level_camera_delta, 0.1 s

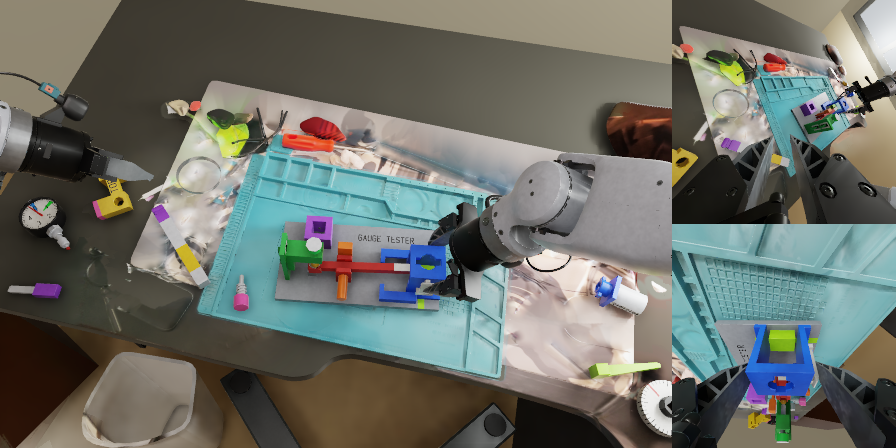R 139 731 320, -48 87 4, -8 0 -100, 63. L -273 623 411, 68 71 16, 67 -52 -52, 19. Camera 790, 0 88 48, 100 0 0

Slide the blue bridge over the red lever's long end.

R500503499500500500460 L500500500500500500499
